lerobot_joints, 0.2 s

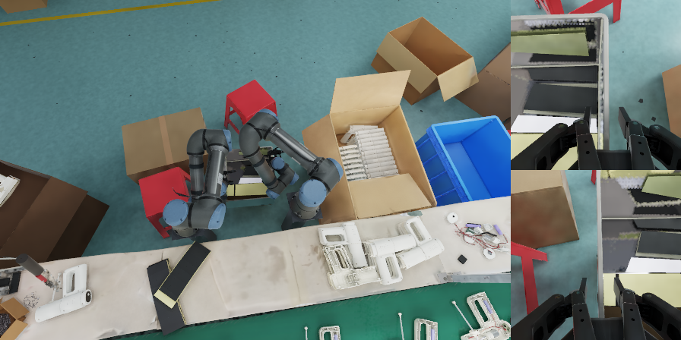R joints 79 -186 -130 75 93 -7, -328 -124 413, -49 4 -87, 7 100 1, 40. L joints 130 -176 -131 53 74 43, -406 235 411, -39 4 -92, 10 100 0, 40. Camera 324 -2 2049, -40 6 -92, 14 99 0
{"right_j1.pos": 79.1, "right_j2.pos": -185.7, "right_j3.pos": -130.2, "right_j4.pos": 75.3, "right_j5.pos": 93.4, "right_j6.pos": -7.2, "right_grip.pos": 46, "left_j1.pos": 130.5, "left_j2.pos": -175.7, "left_j3.pos": -130.9, "left_j4.pos": 53.4, "left_j5.pos": 73.5, "left_j6.pos": 42.6, "left_grip.pos": 46}

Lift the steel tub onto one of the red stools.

{"right_j1.pos": 79.2, "right_j2.pos": -186.8, "right_j3.pos": -128.7, "right_j4.pos": 74.4, "right_j5.pos": 93.3, "right_j6.pos": -7.2, "right_grip.pos": 43, "left_j1.pos": 130.5, "left_j2.pos": -177.5, "left_j3.pos": -129.3, "left_j4.pos": 53.6, "left_j5.pos": 73.5, "left_j6.pos": 42.6, "left_grip.pos": 43}
